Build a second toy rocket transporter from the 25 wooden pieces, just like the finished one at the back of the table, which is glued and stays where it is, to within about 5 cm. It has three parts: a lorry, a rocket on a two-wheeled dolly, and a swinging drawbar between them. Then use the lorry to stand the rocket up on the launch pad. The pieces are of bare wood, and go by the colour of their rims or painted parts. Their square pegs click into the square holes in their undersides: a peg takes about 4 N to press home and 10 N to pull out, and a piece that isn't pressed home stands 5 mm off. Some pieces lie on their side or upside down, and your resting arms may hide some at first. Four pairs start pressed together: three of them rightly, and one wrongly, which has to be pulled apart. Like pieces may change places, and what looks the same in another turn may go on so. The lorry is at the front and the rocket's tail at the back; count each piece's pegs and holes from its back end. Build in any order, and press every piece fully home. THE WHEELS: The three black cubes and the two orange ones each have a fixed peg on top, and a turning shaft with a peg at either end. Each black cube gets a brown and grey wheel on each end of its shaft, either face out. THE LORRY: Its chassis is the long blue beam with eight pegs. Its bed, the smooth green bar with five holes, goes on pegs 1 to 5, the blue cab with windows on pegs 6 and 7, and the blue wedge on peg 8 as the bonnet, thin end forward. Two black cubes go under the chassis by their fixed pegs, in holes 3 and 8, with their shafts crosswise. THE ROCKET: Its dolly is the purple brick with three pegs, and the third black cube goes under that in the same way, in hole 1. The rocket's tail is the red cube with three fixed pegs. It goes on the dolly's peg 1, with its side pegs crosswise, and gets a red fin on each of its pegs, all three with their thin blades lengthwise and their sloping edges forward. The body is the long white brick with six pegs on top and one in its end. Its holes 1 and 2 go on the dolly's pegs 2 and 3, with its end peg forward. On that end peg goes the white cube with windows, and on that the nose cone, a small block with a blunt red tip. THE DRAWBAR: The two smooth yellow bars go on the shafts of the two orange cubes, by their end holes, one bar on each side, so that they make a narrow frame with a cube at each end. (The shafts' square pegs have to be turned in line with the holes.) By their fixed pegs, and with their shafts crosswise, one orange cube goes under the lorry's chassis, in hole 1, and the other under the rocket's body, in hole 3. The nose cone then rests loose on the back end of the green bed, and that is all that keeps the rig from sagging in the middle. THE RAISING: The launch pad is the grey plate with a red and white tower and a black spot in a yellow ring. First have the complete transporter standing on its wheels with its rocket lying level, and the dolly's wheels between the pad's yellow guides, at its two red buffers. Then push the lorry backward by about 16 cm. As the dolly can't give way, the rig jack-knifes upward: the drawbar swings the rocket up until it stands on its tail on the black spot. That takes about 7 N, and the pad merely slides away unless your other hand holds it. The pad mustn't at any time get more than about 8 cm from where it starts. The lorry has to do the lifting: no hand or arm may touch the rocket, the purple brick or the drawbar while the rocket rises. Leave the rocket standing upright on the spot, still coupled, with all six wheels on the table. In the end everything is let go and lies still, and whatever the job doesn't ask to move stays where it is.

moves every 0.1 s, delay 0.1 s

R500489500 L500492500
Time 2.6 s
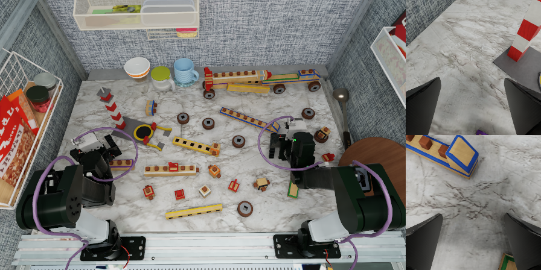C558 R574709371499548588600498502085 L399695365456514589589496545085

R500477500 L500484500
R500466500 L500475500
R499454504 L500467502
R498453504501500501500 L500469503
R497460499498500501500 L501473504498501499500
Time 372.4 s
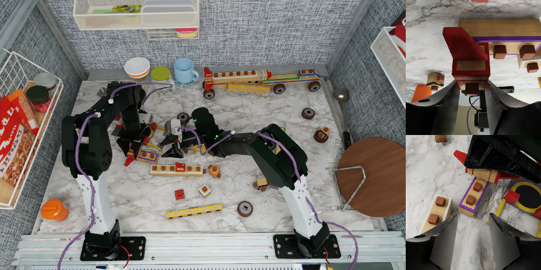C558 R458696358403520487484486598043 L432700355493597476597501476032

L502532512
L501523509
L501514507500500499490
L500506504
L499499502499500500490
L500499502
L500500503
L500500504
L500500504
L500500503
L500500503
L501500503
L501500504
L501500503
L500500503
L500500503
L501500503
L501500503
L500489502
L500478500
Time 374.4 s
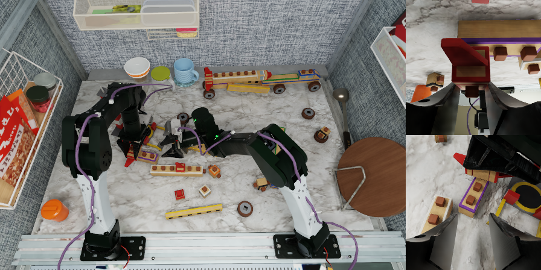C558 R458696358403520487484486598043 L432701354493597476597501476031

L500468500
L500461501
L494467504493500501490
L487478503491500503490
L487490501491500503490
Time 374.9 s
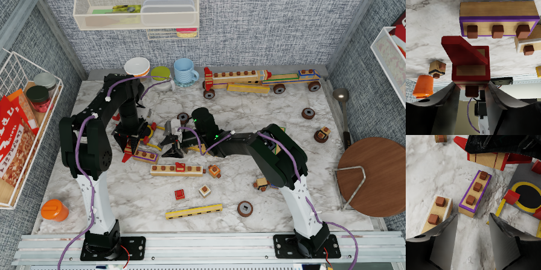C558 R458696358403520487484486598043 L432689357493597477597502476031

L489504493489501502490
L491506491490501502490
L493504495493501501490
L494503496494501500490
L494504497494501500490
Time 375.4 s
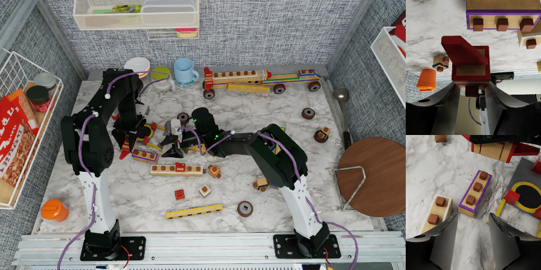C558 R458696358403520487484486598043 L430689356491596472597503476031

L495504497494501500490
L495504497495501500490
L495504497495501500490
L495504497495501500490
L495504498495501500490
L495504498495501500490
L495504497495501500490
L495503498495501500490
L495502498495501500490
L495502498495501500490
L496502497496501500490
L496501498496501500490
L496501497496501500490
L496501498496501500490
L496501497496501500490
L496501497496501500490
L496501497496501500490
L496501497496501500490
L497501498497501500490
L499500499499500500490
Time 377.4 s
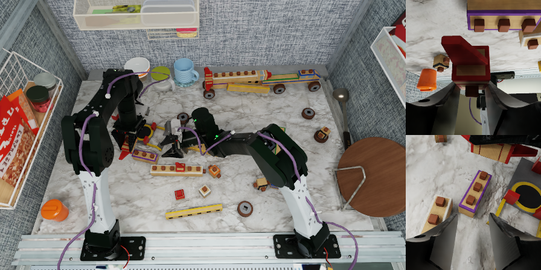C558 R458696358403520487484486598043 L430690356491595471597502476031

L501499500501500500490
L501498500
L501498500
L501498500
L501498500
L501498500
L501498500
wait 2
L503505500499500500490
L505511500498500500490
L504511500
L505516500497500500490
L507518502
L508520503497500500490
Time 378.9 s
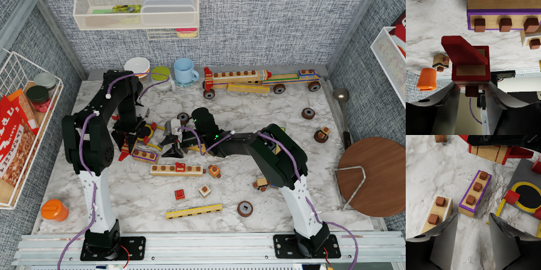C558 R458696358403520487484486598043 L430691355491595469597502476031

L508521504
L507523506
L505525506
L505525506
L505524506
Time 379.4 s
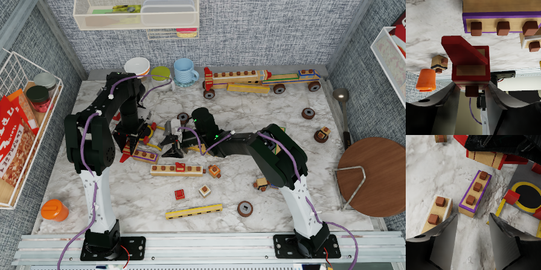C558 R458696358403520487484486598043 L430693354490594468597502475031

L505522506
L505520506
L505518506
L505517505
L505517505
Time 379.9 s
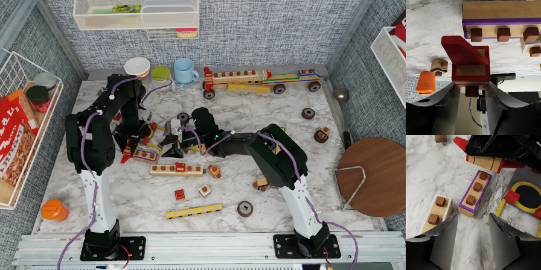C558 R458696358403520487484486598043 L430694355490594468597502475031

L505517505
L505517505
L505517504
L505516504
L504515504
L504511504
L504509503
